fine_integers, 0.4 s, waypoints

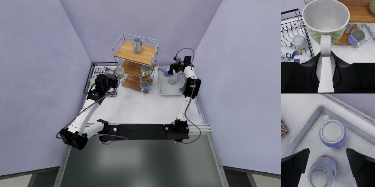R 582 -338 118, 63 52 -57, 58 -81 -10, 91. L 319 188 303, 89 -31 -32, -33 -94 -1, 17. Camera -181 -1 956, 50 0 -87, -1 -100 -1
58229,-33763,11786,-24024,-7042,-12035,9096,31920,18757,30326,23779,-4185,17041,1691

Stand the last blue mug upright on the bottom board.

59826,-33987,11986,-23132,-8409,-12931,9140,34122,18925,31526,23131,-4337,17557,0
